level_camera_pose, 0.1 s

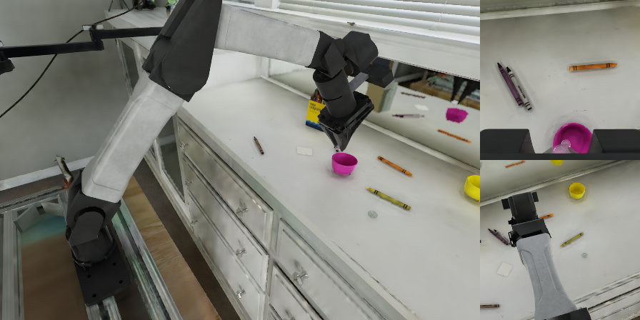R 234 335 556, 53 81 25, 43 0 -90, 15. Camera 400, 0 56 83, 100 0 0
R559584389553581525543500410015

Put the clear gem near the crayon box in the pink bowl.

R560583388553581525543500410000
